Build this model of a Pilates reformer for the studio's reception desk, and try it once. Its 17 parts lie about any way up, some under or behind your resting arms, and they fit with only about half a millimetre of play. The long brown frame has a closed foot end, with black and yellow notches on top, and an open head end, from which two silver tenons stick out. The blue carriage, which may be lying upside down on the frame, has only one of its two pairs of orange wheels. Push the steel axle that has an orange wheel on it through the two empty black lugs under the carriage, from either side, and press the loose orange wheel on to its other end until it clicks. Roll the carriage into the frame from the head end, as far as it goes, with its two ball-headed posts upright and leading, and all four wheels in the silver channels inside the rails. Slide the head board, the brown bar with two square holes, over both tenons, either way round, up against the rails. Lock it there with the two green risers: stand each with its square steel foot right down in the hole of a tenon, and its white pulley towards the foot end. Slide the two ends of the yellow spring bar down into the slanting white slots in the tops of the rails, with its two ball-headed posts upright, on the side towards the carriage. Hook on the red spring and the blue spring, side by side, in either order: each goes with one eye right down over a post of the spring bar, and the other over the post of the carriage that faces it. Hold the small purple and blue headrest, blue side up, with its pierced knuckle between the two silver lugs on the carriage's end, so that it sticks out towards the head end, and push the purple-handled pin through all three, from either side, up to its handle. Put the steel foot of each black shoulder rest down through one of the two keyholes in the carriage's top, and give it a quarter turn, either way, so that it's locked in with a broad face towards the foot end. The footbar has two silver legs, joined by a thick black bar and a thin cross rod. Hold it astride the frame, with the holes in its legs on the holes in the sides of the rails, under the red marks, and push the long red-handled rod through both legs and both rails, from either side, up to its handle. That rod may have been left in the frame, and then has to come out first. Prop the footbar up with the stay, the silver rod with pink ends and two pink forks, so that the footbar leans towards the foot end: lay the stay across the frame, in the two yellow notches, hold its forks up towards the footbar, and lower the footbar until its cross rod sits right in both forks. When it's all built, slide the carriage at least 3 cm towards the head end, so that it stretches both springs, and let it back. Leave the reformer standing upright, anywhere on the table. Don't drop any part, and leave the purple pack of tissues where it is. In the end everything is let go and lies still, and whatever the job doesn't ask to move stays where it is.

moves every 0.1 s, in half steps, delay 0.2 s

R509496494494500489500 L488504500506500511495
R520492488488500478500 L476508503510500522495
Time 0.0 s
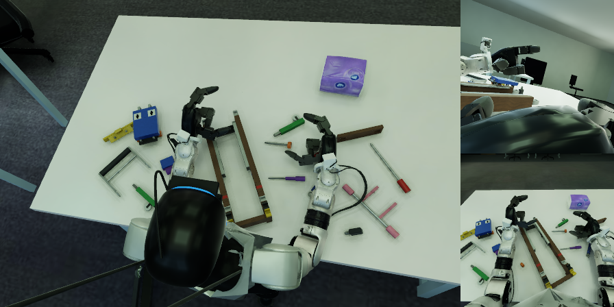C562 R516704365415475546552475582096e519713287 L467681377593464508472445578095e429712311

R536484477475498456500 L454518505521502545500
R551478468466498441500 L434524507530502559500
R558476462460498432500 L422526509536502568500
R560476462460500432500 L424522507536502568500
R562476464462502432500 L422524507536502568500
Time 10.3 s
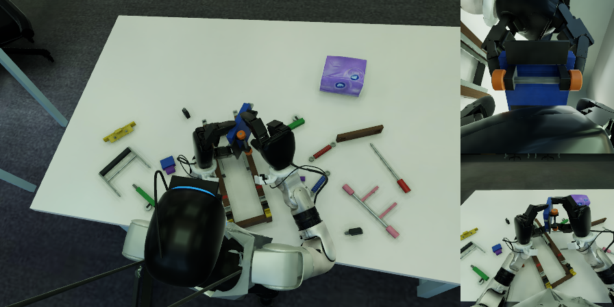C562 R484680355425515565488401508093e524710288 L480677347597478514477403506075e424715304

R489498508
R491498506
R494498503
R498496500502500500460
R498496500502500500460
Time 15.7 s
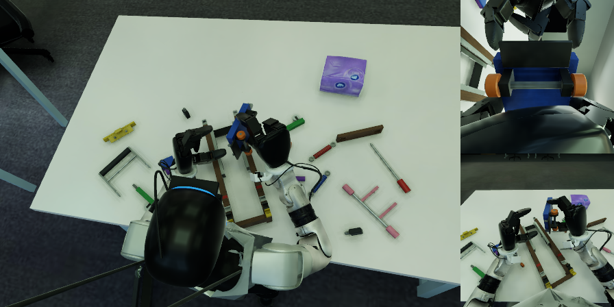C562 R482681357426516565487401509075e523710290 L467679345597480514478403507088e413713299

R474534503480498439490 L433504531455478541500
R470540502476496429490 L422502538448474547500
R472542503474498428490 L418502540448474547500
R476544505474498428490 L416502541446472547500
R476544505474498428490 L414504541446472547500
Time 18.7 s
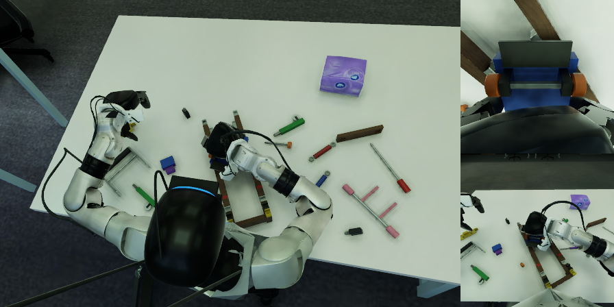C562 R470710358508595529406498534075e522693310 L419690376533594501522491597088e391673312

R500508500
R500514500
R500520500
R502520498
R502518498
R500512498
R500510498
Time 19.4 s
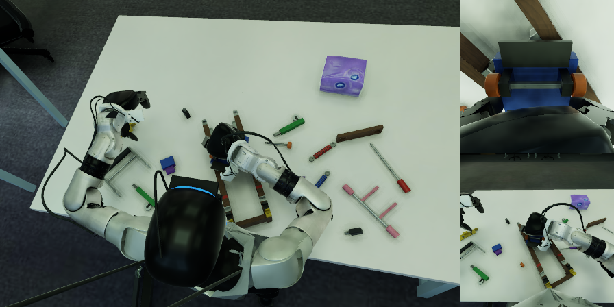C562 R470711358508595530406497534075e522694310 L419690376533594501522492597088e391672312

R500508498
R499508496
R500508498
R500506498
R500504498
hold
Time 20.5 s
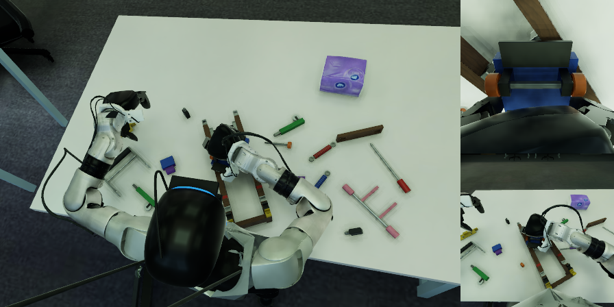C562 R470712358508595529406497534077e522694310 L419690376533594501522492597088e391672312

R500500500500500500508
R500500498500500500507
R500500498500500500506
R500500500500500500505
R500500500498500500505
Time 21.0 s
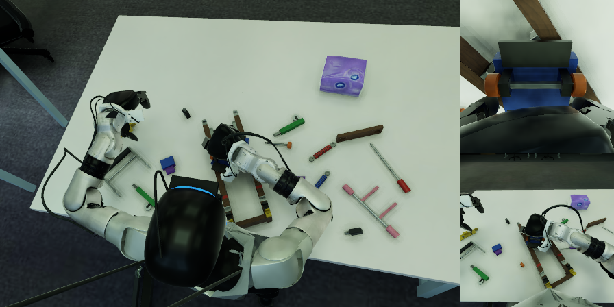C562 R470712358508595530406497534085e522694310 L419690376533594501522492597088e391672312

R500500500498500500505
hold
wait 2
R499478496 L505504495510506508460
R499454494 L512508488519512515460
R511448504493518518460 L524512475536528526460
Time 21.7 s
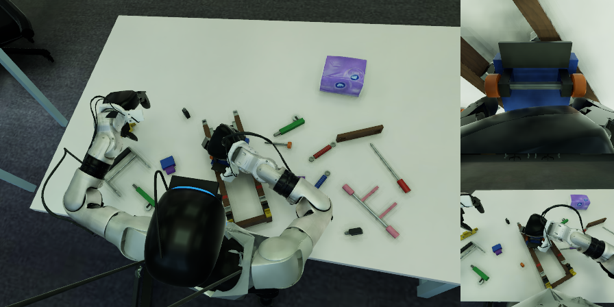C562 R470712358508596528406498534086e522694310 L419691375532595502522491597082e391672310

R530458519486536531460 L535510469552538535470
R549478531480554543460 L544506463558550538481
R557492534478558545472 L550502464562556537490
R566502534478564545483 L550498466561562533500
R572506533478564543492 L552498465559566531500
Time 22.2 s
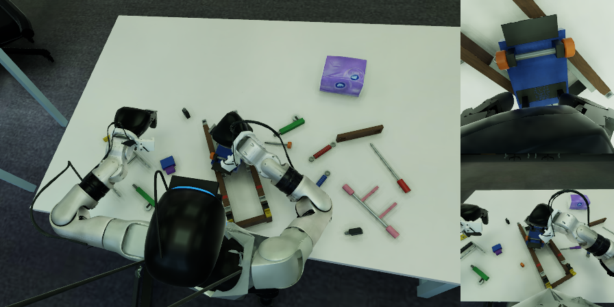C562 R476704362494598519420484557045e522694309 L423699366512596524550474582038e387671300

R577512528479566539500 L552498463555570530500
R582518525479566537500 L552502462551572531500
R585524516478568535500 L549510458542574529500
R590526511478568533500 L546516454536576528500
R590532501477568531500 L542524453526576528500
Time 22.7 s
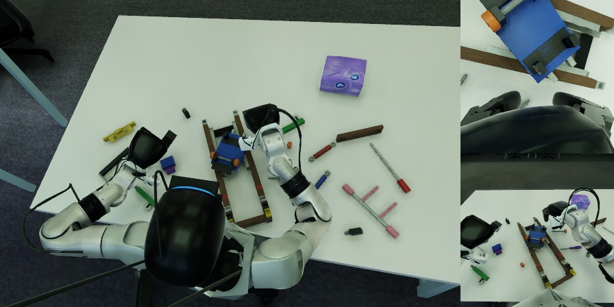C562 R492707368471595510463479590038e522699306 L432702354511584553588467534038e385669292

R595534496477570527500 L540528452520576529500
R581532488479562520500 L539534448511578526500
R571528486483554516500 L538540444503578526500
R553522488487540509500 L535544440493576528500
R539516490491528504500 L533552437485574529500
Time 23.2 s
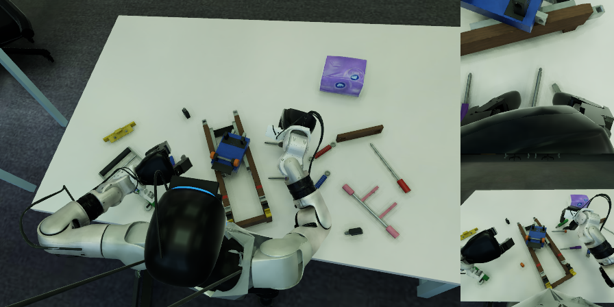C562 R509714367455589512512493599038e522701304 L440707343528577558595486472038e386668294

R523510493496514499500 L534556432475572529500
R513506495497506496500 L533560428466572533500
R507504497499504494500 L528556432462562534500
R506502499499502494500 L520554435459552532500
R506500499501502494500 L513542451468534524500
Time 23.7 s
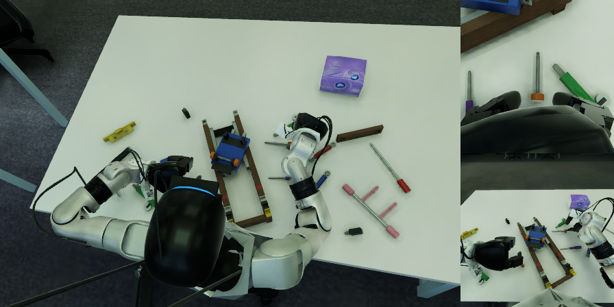C562 R513716366453587513524498597038e522701303 L447712332538587533567499425038e388674303

R504502499501500494500 L507532462475524517500
L501520475483512509500
L501512484491506504500
L500508490494502501500
L502506491
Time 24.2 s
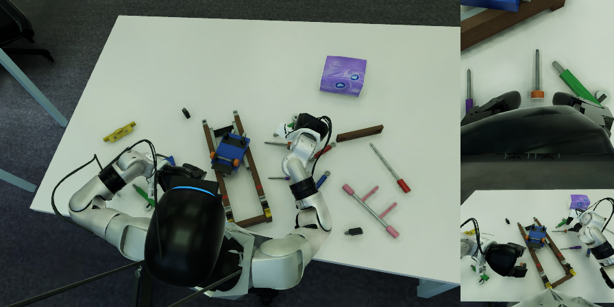C562 R514716366455588513524498597038e523701303 L447717326531594515553496416038e391678311

L502504491
L504504491
L503502493
L503502495
hold
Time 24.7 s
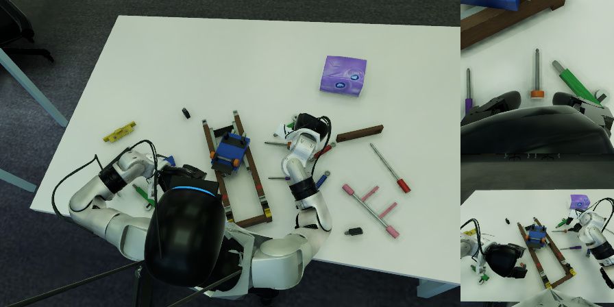C562 R514716366455588514524497597038e523702303 L447717325530594513553495415037e392679311

hold
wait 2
R498506500 L502506500
R496512501 L502514502
R492522502 L503524504
R490528502 L502530508
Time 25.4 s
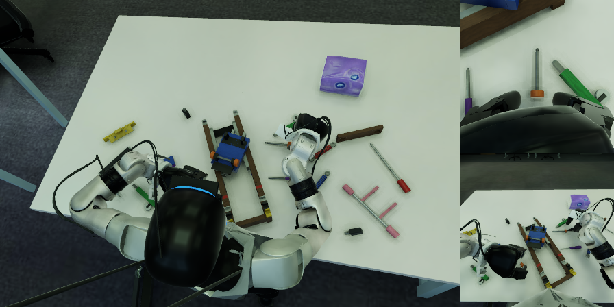C562 R514717366455588514525497597038e522702302 L448718324531594512552493415037e392680311

R490528502 L501528506
R492518502 L501520504
R492516502 L499516504502498502490
R492516502 L501516504502498502490
R490518500 L501518504502498500493
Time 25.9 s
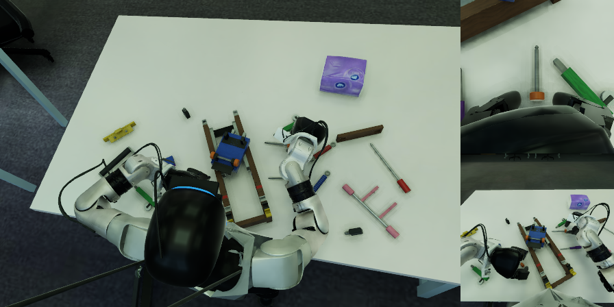C562 R513721366456589515525496597038e521704302 L449722325531594512553493415036e393683311

R490516500 L501516504
R490514500 L499514504
R490514500 L501512504
R492512500 L500510502
R492508500 L500506502e501492504
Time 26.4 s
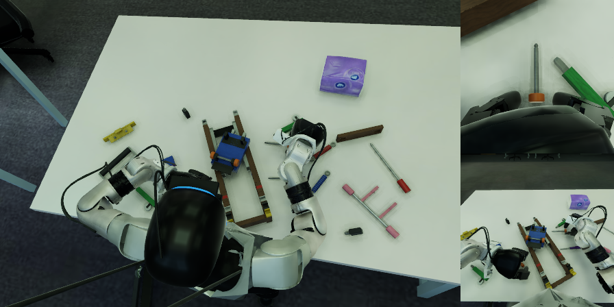C562 R513723366457589515525496597038e520705301 L449726325531594512554493416029e393684311

R492504500496498503464 L498502502500500502473e499490504
R492504500496498503464 L498500502500500500473
R492504500498498502476 L500502500500500500482
R492502500499498504486 L500500500500500500485
R494502499498498502486 L498500500500500500485
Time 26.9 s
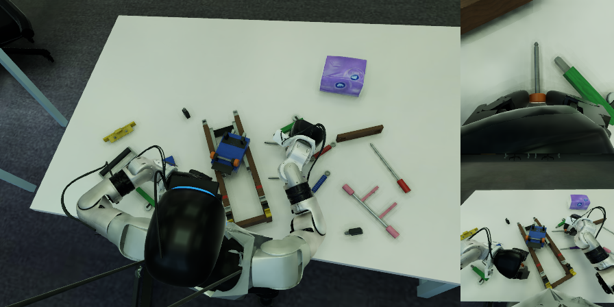C562 R512724366457589514525497597018e520705301 L449726325531594512553493416019e393684312

R494502499498498502486 L498500500500500502485
R496502499
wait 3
L500480500
L500458500
L491450498497478494490
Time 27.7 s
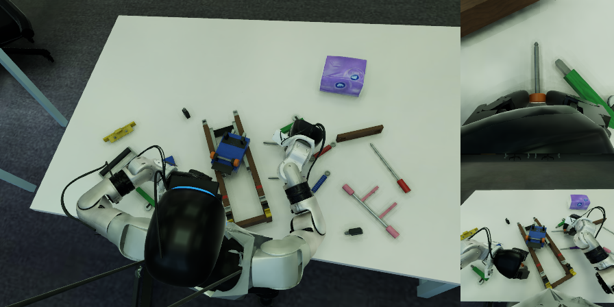C562 R512724366456589514524497597018e519705301 L449726326529595513554495416018e392682311

L483456497494456489490
L460470495493440493490
L449472502497434496490
L448488504500444502490
L461500508505458503490
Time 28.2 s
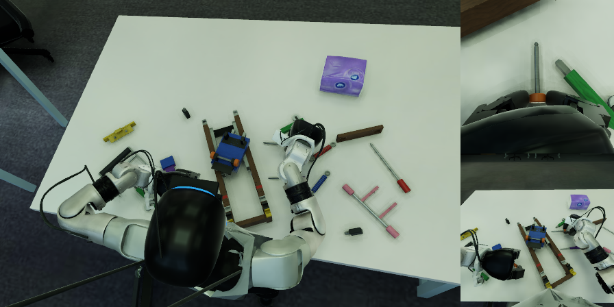C562 R512724366456589514524497597018e519705301 L443720323524596514575491434018e388674304

L484512511508478498490
L497522507506490497490
L503520504
L494514501
L494506499
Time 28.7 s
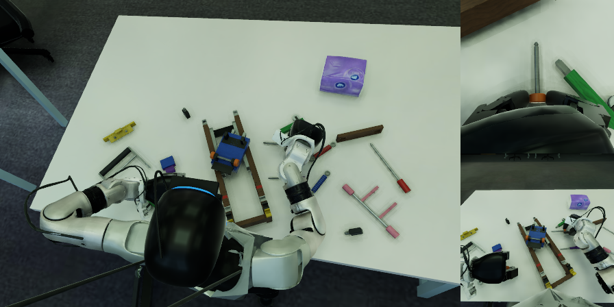C562 R512724366456589514524497597018e519705301 L438722324519596520588492453018e387664298

L496504499
L498502498
L498502500
hold
hold
hold
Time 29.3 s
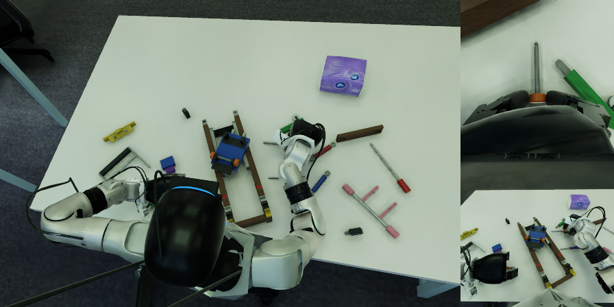C562 R512724366456589514524497597018e519705301 L437723324518596521588494454018e387665298

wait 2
L500504500
L500508500
L500512500
L498514502
L498512502500502502490
L498510502
L498506500
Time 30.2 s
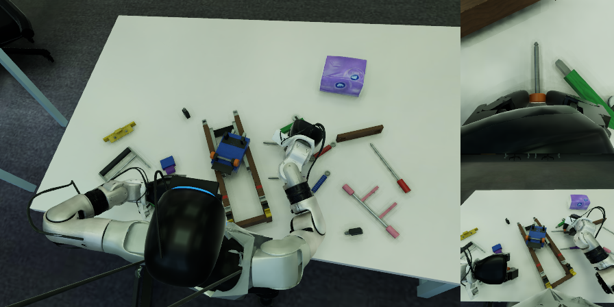C562 R512724366456589514524497597018e519705301 L438725324519596520588493453018e386668298

hold
hold
hold
L500500500500500500522
L500500500500500500522
L500500500500500500518
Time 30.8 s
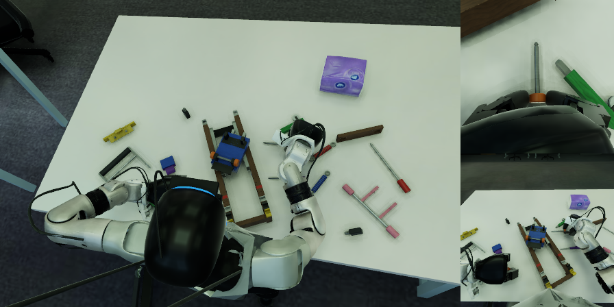C562 R512724366456589514524497597018e519705301 L437726324518596520588494453018e386669298

L500500500500500500512
L500500500500500500509
L500500500500500500507
L500500500500500500506
L500500500500500500505
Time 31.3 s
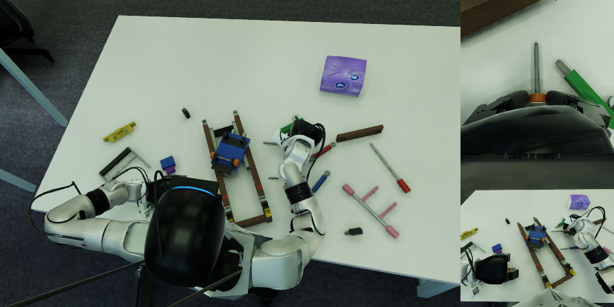C562 R512724366456589514524497597018e519705301 L437726324518596520588494453029e386669298

L500500500500500500505
L500500500500500500505
L500500500500500500505
L500500500500500500505
L500500500500500500505
L508494519500500500505
L517488537500500500505
L517482533479498508500
L507482517459498518500
L497482494440498526500
L493486477428498528500
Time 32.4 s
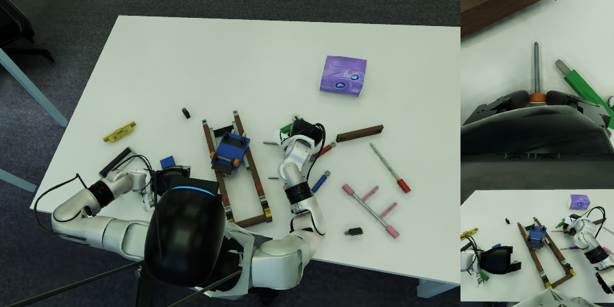C562 R512724366456589514524497597018e519705301 L440723331515597518588495453030e388673303

L490486467424498529508
L490482469426500527508
L489482474436498525508
L492484477445498521506
L495488485460496514506
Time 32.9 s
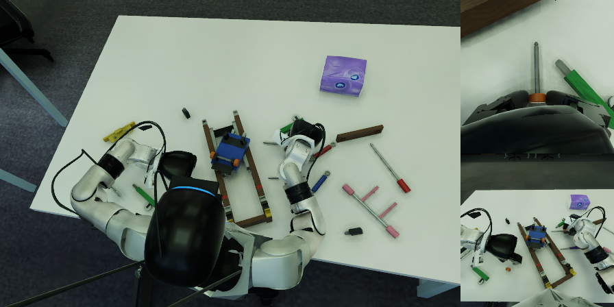C562 R512724366456589514524497597018e519705301 L439716328490594469589495456033e395675317

L498492488469498508505
L499494494484498501505
L504494499493498497505
L505494503499498496505
L505492503499498496505
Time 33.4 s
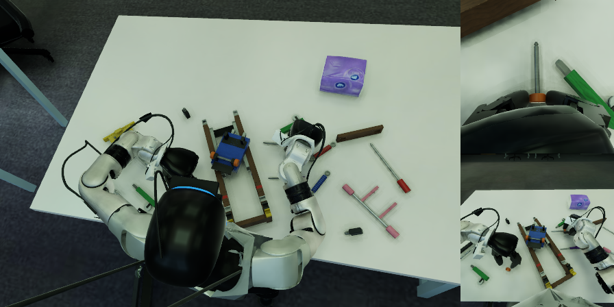C562 R512724366456589514524497597018e519705301 L437715326483585450590493457034e399673322

L507492503499498496505
L504494501500500498505
L504496501502500498505
L502498502502500500505
hold
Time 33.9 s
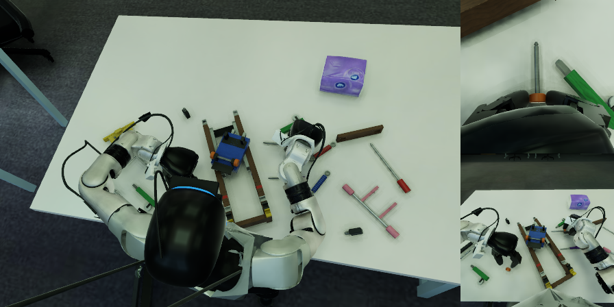C562 R512724366456589514524497597018e519705301 L438714326484585449590492458034e399673322

hold
hold
L500506500
L498514498
L497524494500504500500
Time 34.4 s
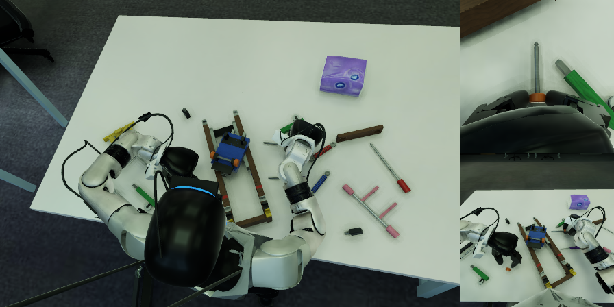C562 R512724366456589514524497597018e519705301 L438714326484585450591492458034e399673322

L497528493
L497526493
L495518497
L497516496502504502489
L497516496500504502489
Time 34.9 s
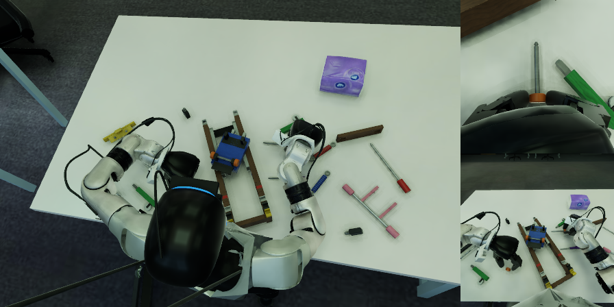C562 R512724366456589514524497597018e519705301 L438718325484585450590492457034e399676321

L497518494500504500493
L497516496
L497514496
L497512496
L497508496
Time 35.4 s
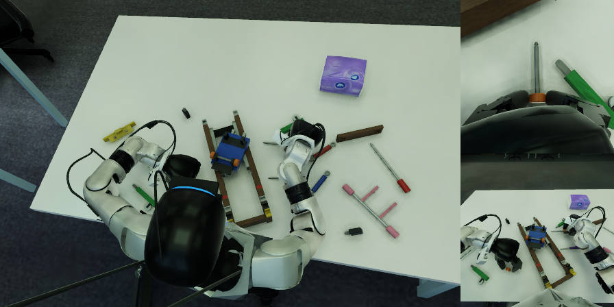C562 R512724366456589514524497597018e519705301 L437721324483585451589492455029e399678321

L499506496
L500504498500502502473
L500504498498502502473
L500504498498502502483
L499502496498502500485
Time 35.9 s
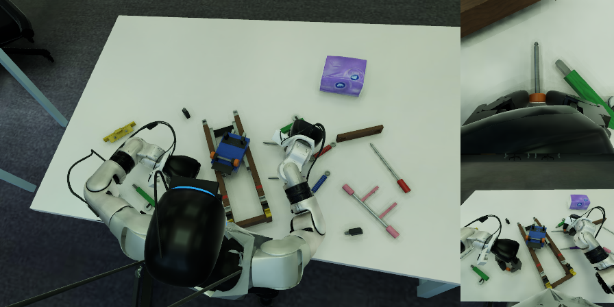C562 R512724366456589514524497597018e519705301 L437722324483586451589492455019e399679321

L497502496498500500485
L497502496498500500485
L498502498
hold
hold
hold
